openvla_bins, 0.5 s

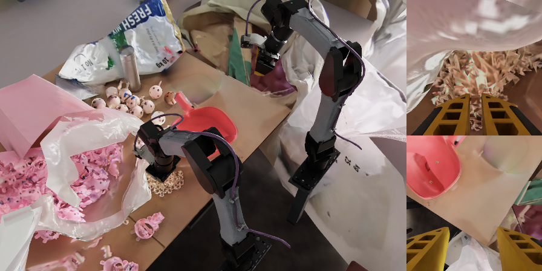R 183 -232 1308, -41 57 72, 15 -73 67, 54. L -136 131 1292, -13 48 87, 58 -67 46, 9. Camera 1137, 0 -60 -80

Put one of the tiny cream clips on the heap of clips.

128 128 128 128 128 128 149 127 129 128 127 128 128 0
